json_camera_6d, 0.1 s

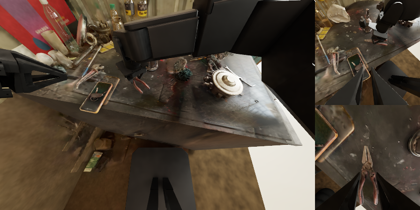R -104 -119 406, -13 36 92, 77 -55 33, 39. L -265 -81 237, 49 -18 85, 77 55 -32, 19. Base. Camera 352, 0 -50 -86
{"right": {"position": [-0.104, -0.119, 0.406], "rotation": [-0.629, -0.750, 0.204, 0.766, -0.554, 0.326], "gripper": 0.039}, "left": {"position": [-0.265, -0.081, 0.237], "rotation": [0.413, -0.814, -0.409, 0.768, 0.552, -0.324], "gripper": 0.019}, "base": [0.000, 0.000, 0.000]}

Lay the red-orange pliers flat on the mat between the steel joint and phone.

{"right": {"position": [-0.108, -0.119, 0.414], "rotation": [-0.622, -0.758, 0.195, 0.772, -0.551, 0.318], "gripper": 0.000}, "left": {"position": [-0.265, -0.080, 0.237], "rotation": [0.413, -0.814, -0.409, 0.767, 0.553, -0.326], "gripper": 0.020}, "base": [0.000, 0.000, 0.000]}
